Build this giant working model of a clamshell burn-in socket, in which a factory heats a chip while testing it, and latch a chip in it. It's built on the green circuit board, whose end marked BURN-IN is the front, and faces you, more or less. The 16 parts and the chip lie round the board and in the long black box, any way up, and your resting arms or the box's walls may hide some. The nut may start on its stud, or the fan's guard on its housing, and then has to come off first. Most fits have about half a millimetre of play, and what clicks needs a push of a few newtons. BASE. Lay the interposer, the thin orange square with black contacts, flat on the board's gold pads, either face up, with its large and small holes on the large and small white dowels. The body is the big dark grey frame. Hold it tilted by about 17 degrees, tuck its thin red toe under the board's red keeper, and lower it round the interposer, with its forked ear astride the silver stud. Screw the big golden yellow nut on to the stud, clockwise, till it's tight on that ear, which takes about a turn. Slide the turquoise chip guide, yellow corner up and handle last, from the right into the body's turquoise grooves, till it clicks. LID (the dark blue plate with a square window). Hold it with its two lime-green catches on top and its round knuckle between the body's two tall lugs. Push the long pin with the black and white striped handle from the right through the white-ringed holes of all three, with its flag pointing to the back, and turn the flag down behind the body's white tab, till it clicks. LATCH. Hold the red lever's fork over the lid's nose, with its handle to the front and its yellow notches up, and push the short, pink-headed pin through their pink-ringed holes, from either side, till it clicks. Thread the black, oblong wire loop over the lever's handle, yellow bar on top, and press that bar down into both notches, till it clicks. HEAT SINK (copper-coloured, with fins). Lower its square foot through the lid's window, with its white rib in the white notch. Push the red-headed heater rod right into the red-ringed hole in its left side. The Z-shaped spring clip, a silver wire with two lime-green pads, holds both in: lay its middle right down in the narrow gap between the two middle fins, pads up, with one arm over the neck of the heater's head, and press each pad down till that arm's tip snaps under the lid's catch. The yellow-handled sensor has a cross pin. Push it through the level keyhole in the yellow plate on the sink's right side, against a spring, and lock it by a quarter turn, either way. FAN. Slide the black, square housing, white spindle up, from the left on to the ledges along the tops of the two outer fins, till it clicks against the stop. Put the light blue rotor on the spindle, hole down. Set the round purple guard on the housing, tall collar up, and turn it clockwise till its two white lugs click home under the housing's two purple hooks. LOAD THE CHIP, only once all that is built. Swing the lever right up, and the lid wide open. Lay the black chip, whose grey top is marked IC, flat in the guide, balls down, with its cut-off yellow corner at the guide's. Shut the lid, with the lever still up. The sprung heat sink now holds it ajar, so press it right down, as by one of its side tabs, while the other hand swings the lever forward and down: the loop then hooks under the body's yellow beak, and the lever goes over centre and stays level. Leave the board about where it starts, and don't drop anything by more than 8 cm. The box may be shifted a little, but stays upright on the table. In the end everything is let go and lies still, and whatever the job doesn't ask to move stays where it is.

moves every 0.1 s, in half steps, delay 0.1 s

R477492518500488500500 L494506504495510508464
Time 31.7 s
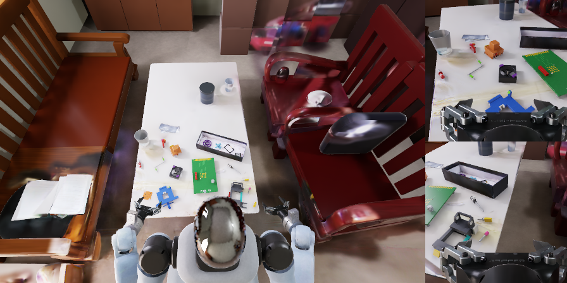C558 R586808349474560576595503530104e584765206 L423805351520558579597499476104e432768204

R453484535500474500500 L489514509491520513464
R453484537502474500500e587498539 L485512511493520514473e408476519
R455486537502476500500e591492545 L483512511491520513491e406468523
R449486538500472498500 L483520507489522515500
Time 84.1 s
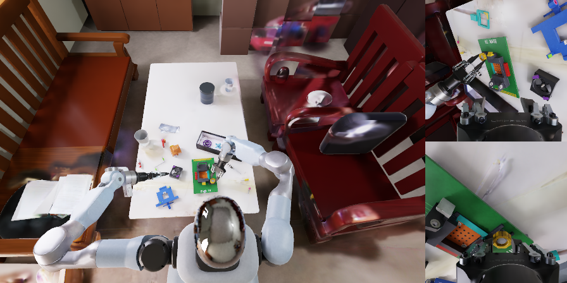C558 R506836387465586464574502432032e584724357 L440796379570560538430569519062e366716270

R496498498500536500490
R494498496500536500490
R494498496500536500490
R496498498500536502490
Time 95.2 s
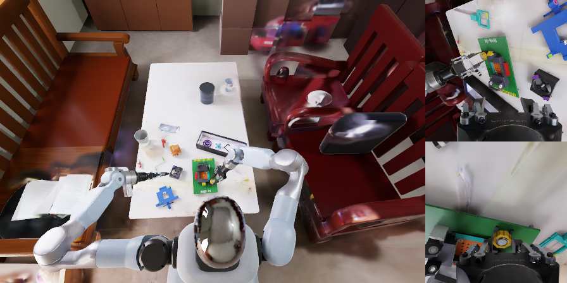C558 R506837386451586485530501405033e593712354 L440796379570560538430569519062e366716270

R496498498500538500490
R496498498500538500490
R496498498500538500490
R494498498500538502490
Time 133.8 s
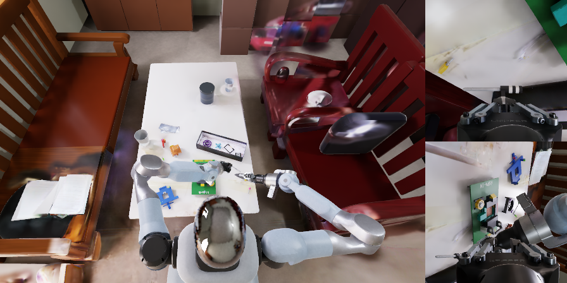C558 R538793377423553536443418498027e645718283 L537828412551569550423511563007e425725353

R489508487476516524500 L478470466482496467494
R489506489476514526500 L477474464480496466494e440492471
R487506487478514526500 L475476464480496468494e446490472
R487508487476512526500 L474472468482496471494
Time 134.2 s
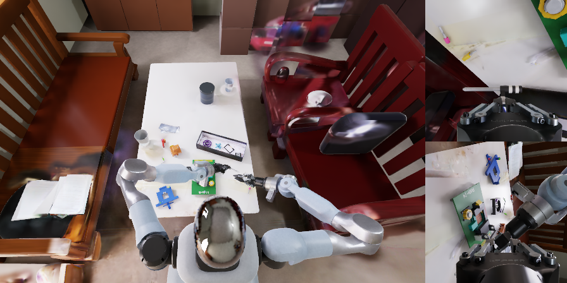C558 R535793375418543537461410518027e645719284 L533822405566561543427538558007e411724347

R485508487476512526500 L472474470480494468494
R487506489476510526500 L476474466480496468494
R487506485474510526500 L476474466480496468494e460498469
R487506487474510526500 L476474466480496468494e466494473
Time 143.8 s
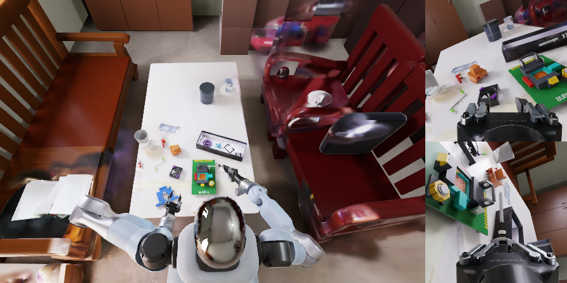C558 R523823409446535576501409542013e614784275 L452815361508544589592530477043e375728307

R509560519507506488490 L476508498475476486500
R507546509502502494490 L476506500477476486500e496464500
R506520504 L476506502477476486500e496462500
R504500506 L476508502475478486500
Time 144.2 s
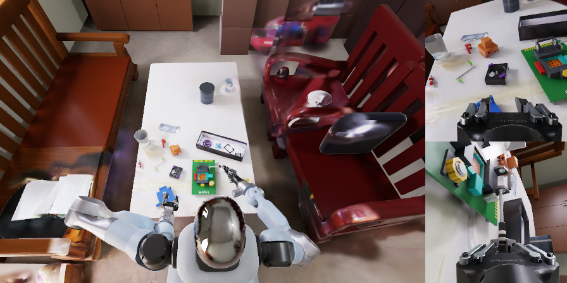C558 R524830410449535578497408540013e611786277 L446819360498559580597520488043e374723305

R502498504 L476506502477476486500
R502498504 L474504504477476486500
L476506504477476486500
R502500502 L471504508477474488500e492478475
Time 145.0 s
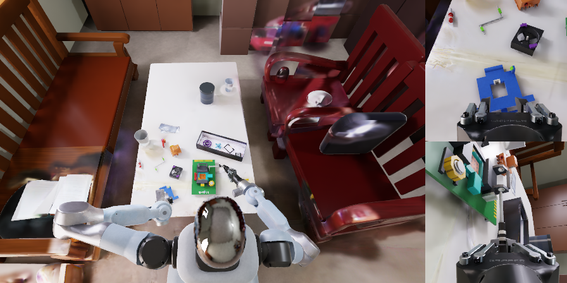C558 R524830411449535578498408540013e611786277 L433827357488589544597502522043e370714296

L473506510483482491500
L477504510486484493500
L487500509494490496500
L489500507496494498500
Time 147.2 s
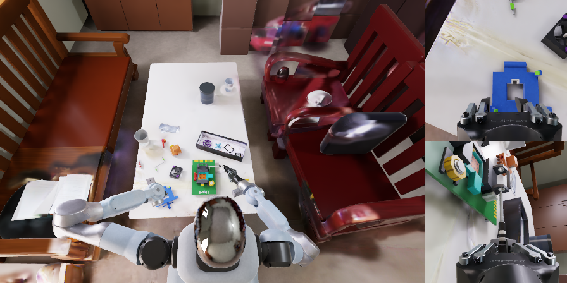C558 R524830411449535578498408540013e611786277 L426835360491597524591499541043e370713297

L490534505
L492528503
L494524502498500500500
L494518500
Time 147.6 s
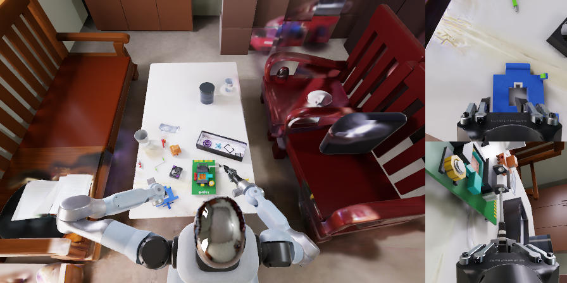C558 R524830411449535578498408540013e611786277 L425841361491597524591499541043e372714301

L494516500
L496516498
L496516498
L496516500
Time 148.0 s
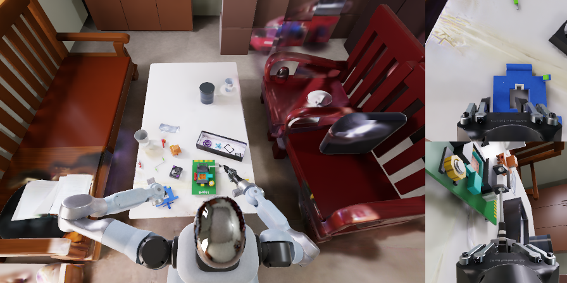C558 R524830411449535578498408540013e611786277 L424843362491597524591498541043e372715302

L496516500
L496512498500502500460
L496506496500502500460
L496504496498500502468
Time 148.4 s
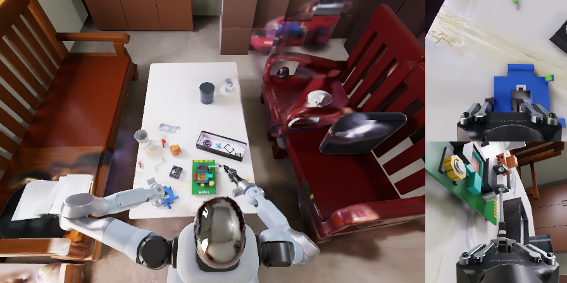C558 R524830411449535578498408540013e611786277 L424845363491597524591498541031e373716303

L496504496498500502471
L498504496498500500471
L498504496500500500471
L498504496
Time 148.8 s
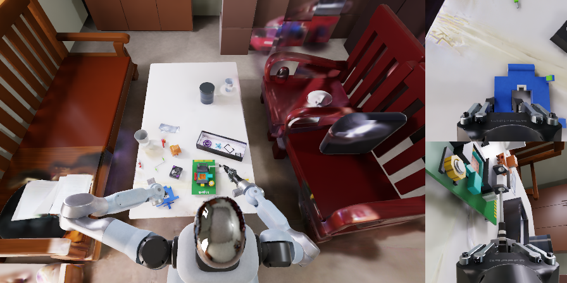C558 R524830411449535578498408540013e611786277 L424845363491597524591498541030e373715303

L498504496
L498504496
L498504496
L498504496
L498504496
L498504496
L498504496
L498472498
L500440500
L533432521502506500490
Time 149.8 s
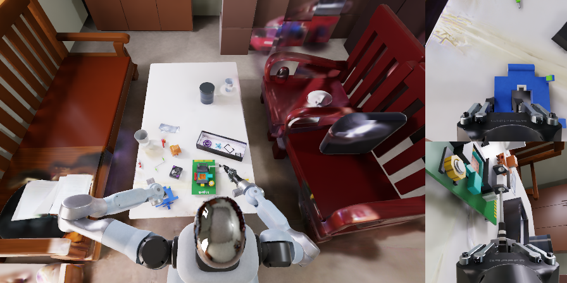C558 R524830411449535578498408540013e611786277 L423840361490597522591500541030e373714303

L561440537502512498490
L571462539500514498490
L567478539502514500490
L562486535502514502490
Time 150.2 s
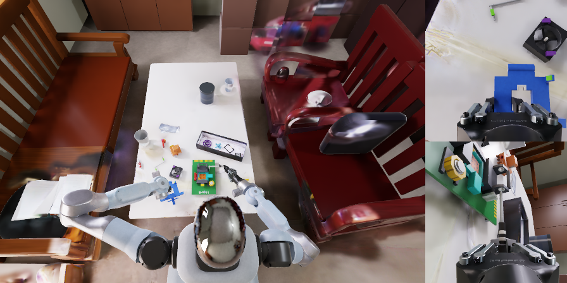C558 R524830411449535578498408540013e611786277 L434832367493597523594498534030e375712307

L560488533500512500490
L562490535498512500490
L560490535500512502490
L562488535500512502490
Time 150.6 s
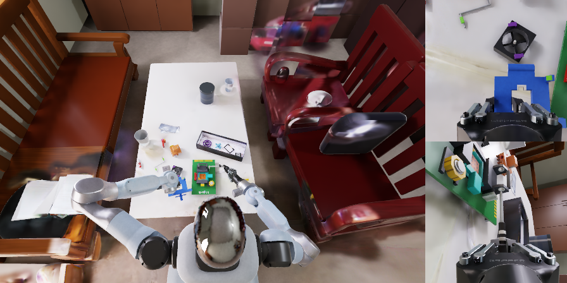C558 R524830411449535578498408540013e611786277 L449830375495597524597499524030e382711321

L564490533500512500490e535514547
L561490537500512500490e533520541
L562490533498512500490
L566488535500514500490
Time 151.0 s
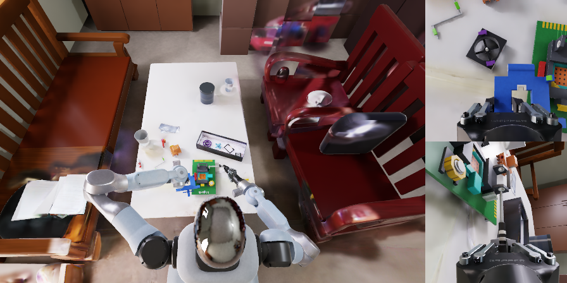C558 R524830411449535578498408540013e611786277 L461827381497597523599499516030e390713330

L562488535500512500490
L558490532500510500490e537520535
L552492532500510500490e532526528
L548496524500508500490
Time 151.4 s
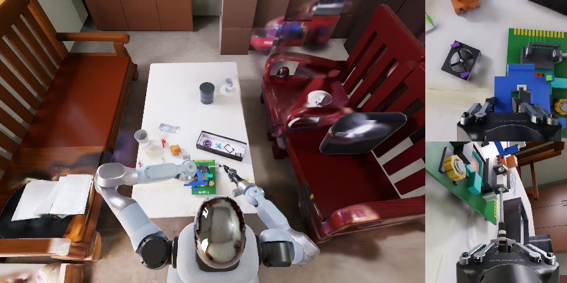C558 R524830411449535578498408540013e611786277 L472825387499597523600499508030e397714337

L539496519500506500490
L527496512
L515508509500504500490e508528505
L510516505e504536502
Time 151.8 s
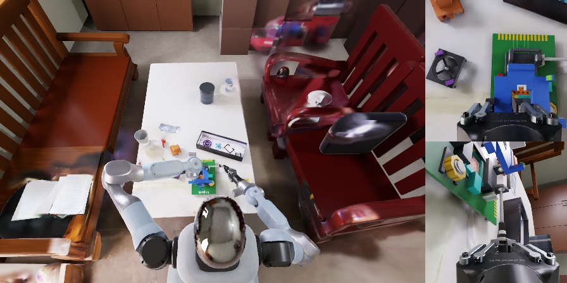C558 R524830411449535578498408540013e611786277 L479825390500597523600499504030e401716341

L508520501
L506514502
L508512505
L508512503
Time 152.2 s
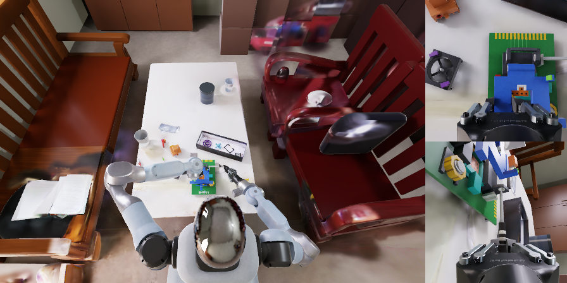C558 R524830411449535578498408540013e611786277 L480828391500597523600499503030e402720341

L506514502500502500490
L506514502
L502510500
L502506498
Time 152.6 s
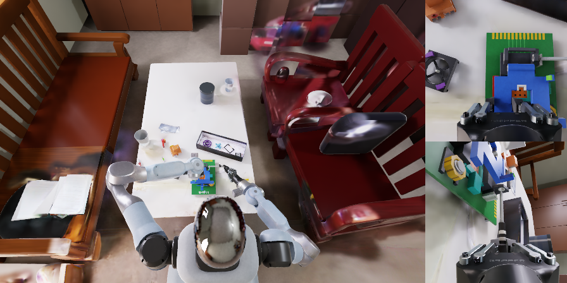C558 R524830411449535579498408540013e611786277 L481830392501597523600499502030e403721342

hold
hold
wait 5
L500504504
L500508506
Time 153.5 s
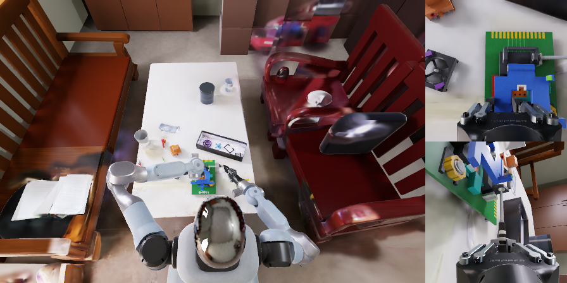C558 R524830411449535579498408540013e611786277 L481830391501597523600499502030e404722342

L498506504
L498504500
L500500500
hold
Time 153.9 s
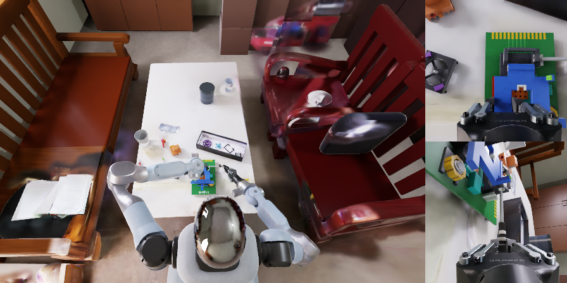C558 R524830411449535579498408540013e611786277 L481831392500597523600499502030e404722342

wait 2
L500500506
L499500510
L501500512
L499498514
L499498514
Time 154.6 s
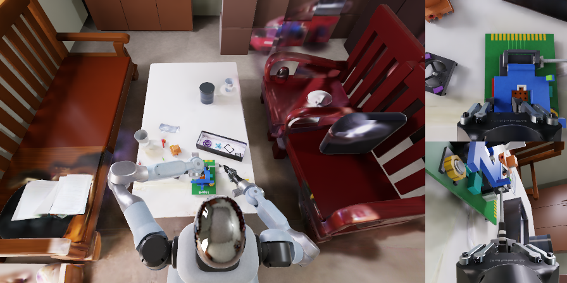C558 R524830411449535579498408540013e611786277 L481832393501597523600499502030e404722343

L499498514
L499498516
L499498516
L499498514
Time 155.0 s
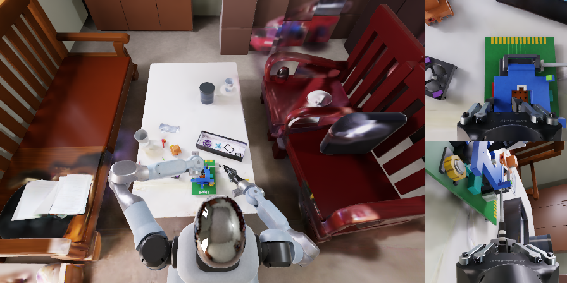C558 R524830411449535579498408540013e611786277 L481832396501597523600499502030e405722343

L499498510
L500496506
L500496504
L500498504
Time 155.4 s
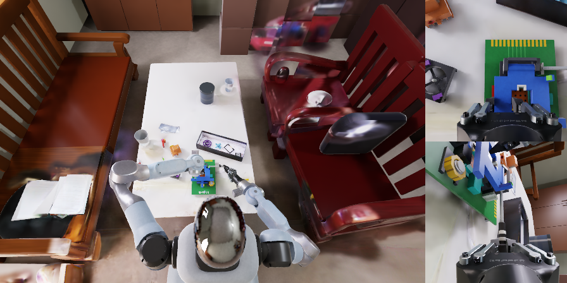C558 R524830411449535579498408540013e611786277 L481832397501597523600499502030e406722344

L500498504
L498498502
L498498502
hold
R496500500498502500490
R492500499
R490496499
R494498500
R498498500
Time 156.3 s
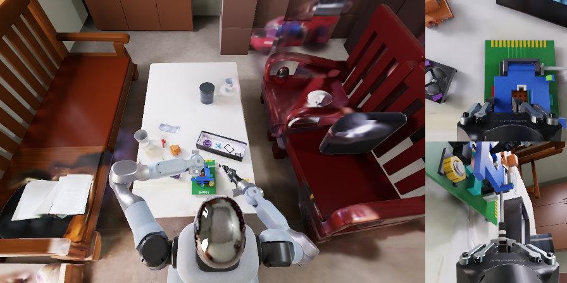C558 R523831411450536579498409541013e610787277 L481832397501597523600499502030e406722344

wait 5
R498498500
hold
R494498500
R490500499
R486498499
R490500499
R490498501
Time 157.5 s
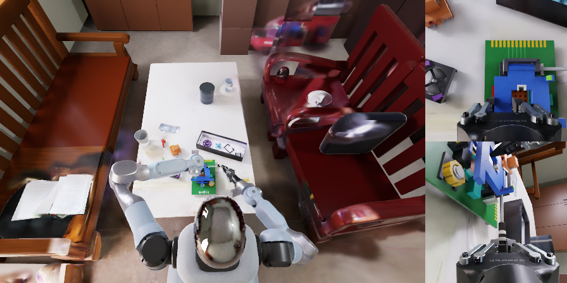C558 R521830411450536579498409540013e609787277 L481831397501597523600499502030e406722344

R490500501
R488500501
R492502499
R492502499
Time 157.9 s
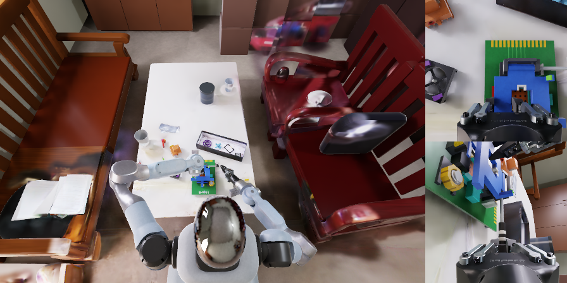C558 R519830411450536579498409540013e608788278 L481831397501597523600499502030e406722344

R490502499
R486500499
R492500499
R490500499
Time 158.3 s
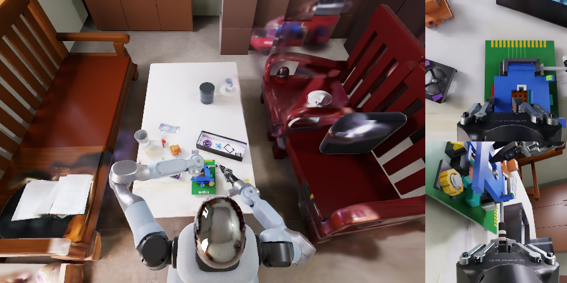C558 R518830411450536579498409540013e607788278 L481831397501597523600499502030e406722344

R488502501
R486502501
R492502499
R494502500
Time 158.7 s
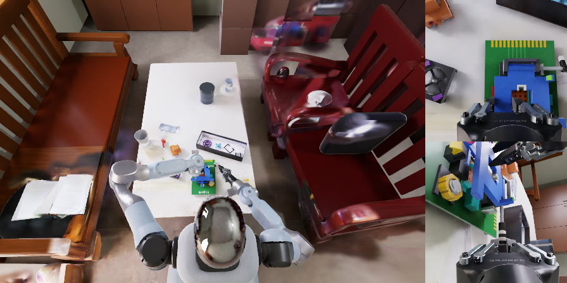C558 R515830411450536579498409540013e606789279 L481831397501597523600499502030e406722344

R490502499
R488500501
R492502501
R492502499
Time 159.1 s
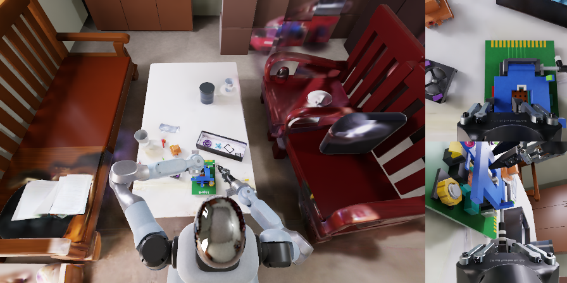C558 R514830411450536579498409540013e605790279 L481831397501597523600499502030e406722344

R490502499
R488502501
R490502501
R492502499
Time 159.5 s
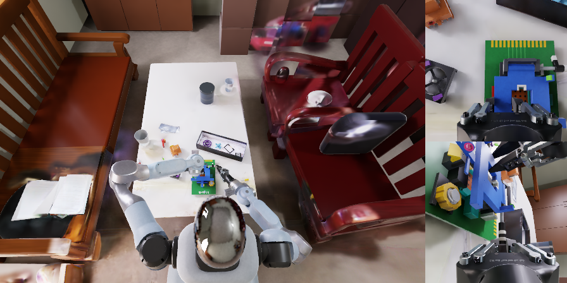C558 R512830411450536579498409540013e604790280 L481831397501597523600499502030e406722344

R490502499
R488502501
R492500501
R492502499
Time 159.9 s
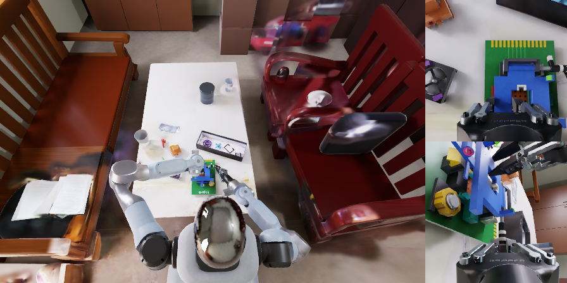C558 R510830411450536579498409540013e603791280 L481831397501597523600499502030e406722344

R490502499
R488502499
R492502501
R490502501
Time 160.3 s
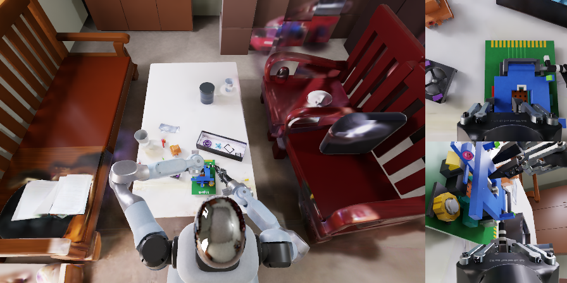C558 R508830411450536579498409540013e602792281 L481831397501597523600499502030e406722344

R488502499
R488500499
R492500499
R492502499
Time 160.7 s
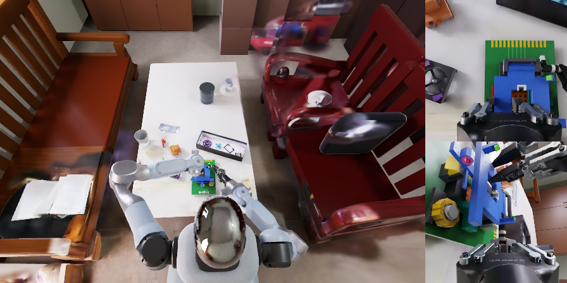C558 R506830411450536579498409540013e601792281 L481831397501597523600499502030e406722344

R488502499
R490500499
R490500499
R490500499
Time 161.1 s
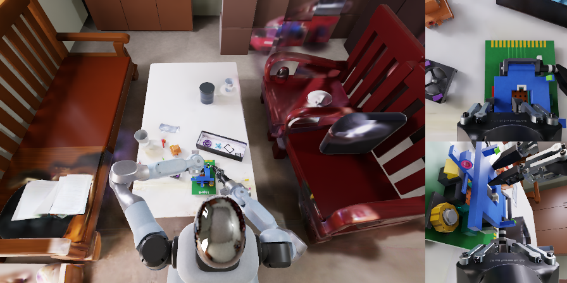C558 R505830411450536579498409540013e600793281 L481831397501597523600499502030e406722344

R492500499
R500500500
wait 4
R498502500484500501490
R498502498468500500490
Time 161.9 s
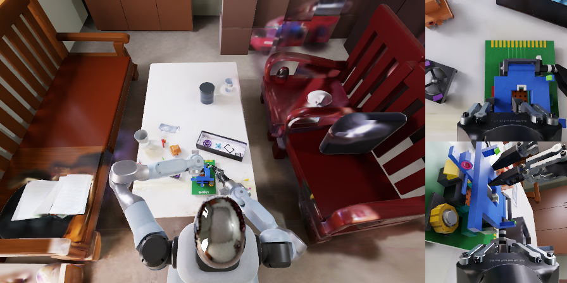C558 R505830411450538578498410543013e600793282 L481831397501597523600499502030e406722344

R498500498462500499490
R498500498462502499490
R498498500462502499490
R498498500462500499490
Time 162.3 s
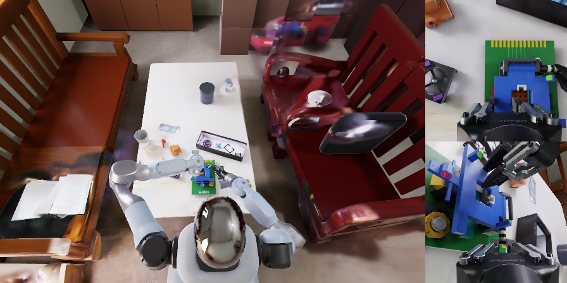C558 R505830410451560563498427568013e598791292 L481831397501597523600499502030e406722344

R498500500462500501490
R498500500462500501490
R498500500462500499490
R498500500462500499490
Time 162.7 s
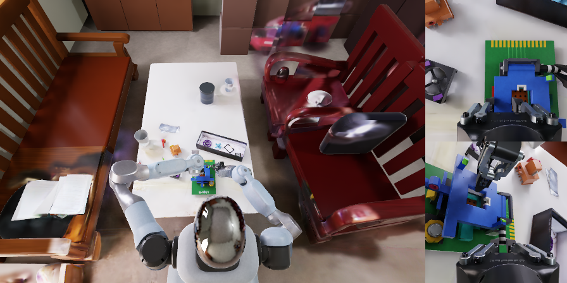C558 R505831410451574547498445584013e596789303 L481831397501597523600499502030e406722344

R498500500462500501490
R498500500462500501490e465482564
R500500500460500499490e465476566
R500500500460502499490
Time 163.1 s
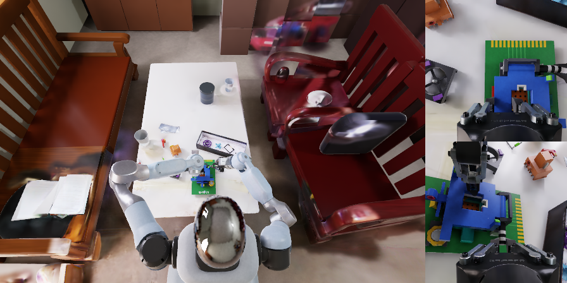C558 R505831410451584525497470595013e591786315 L481831397501597523600499502030e406722344

R500502500476502500490
R500500500492500501490
hold
hold
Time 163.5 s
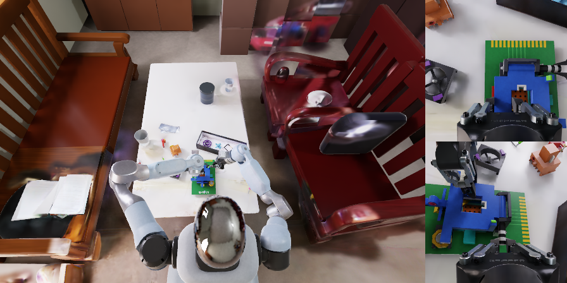C558 R505831410451586513497484599013e587782323 L481831397501597523600499502030e406722344

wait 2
R498500500500500500514
R500502500500500500510
R500502500500500500508
Re510494503
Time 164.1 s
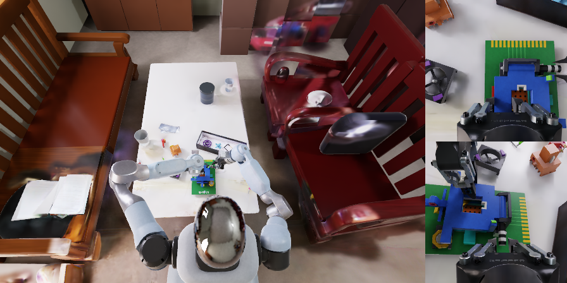C558 R504831410451586513497484599021e587782323 L481831397501597523600499502030e406722344

R508488499e522488504
R520476498
R510478497
R500490498
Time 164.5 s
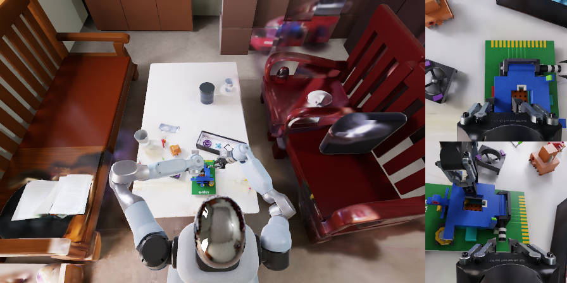C558 R507828410451586513497484599021e590780323 L481831397501597523600499502030e406722344

hold
hold
hold
hold
hold
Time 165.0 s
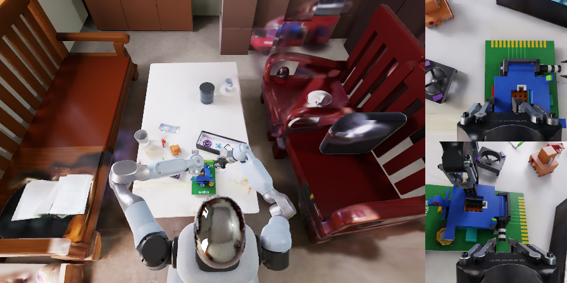C558 R506827409451586513497484599021e591781322 L481831397501597523600499502030e406722344

hold
R498490500516500499500
R496480498530500500500
R493482489534498501500
R493482491534498501500
R493488489534498503500
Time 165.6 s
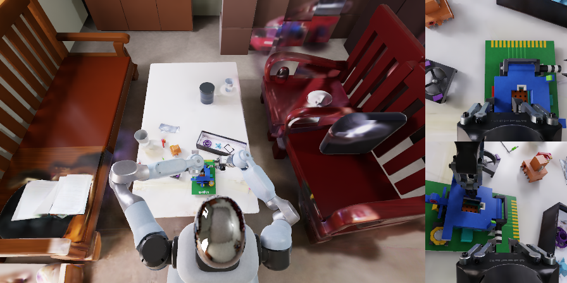C558 R506824410451582530498464593021e595784315 L481831397501597523600499502030e406722344

R493492491536498503500
R495502490534498501500
R493504489534498501500
R493512487532500500500e504524426
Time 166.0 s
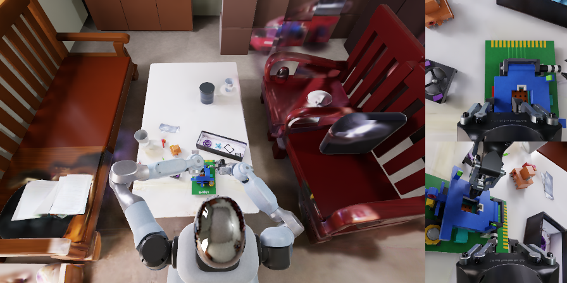C558 R505823410450571550498441581021e599788302 L481831397501597523600499502030e406722344

R493520485528498500500e499522432
R495514490518498501500
R500512494512500501500
R500510498514500501500
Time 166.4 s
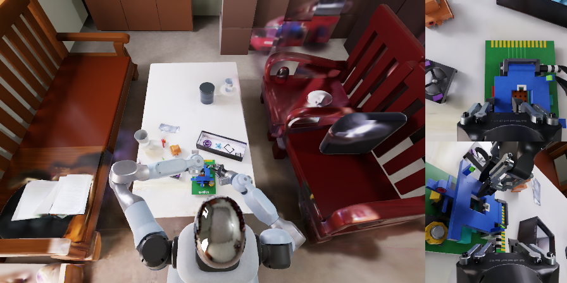C558 R504825408450560562498427569021e599791291 L481831397501597523600499502030e406722344

R498516494514500499500
R498520494512500499500
R498518494512500499500
R500514496506500498500
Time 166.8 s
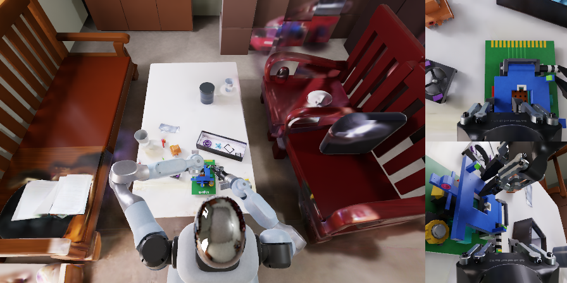C558 R504826408450553568498420560021e600792286 L481831397501597523600499502030e406722344

R498512494
R500504500
R500504500
R500504500
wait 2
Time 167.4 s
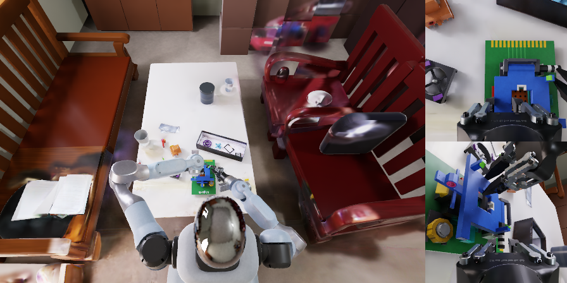C558 R504828407450552569498419559021e599792285 L481831397501597523600499502030e406722344

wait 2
R498504506
R493508510
R493508512
R496504506
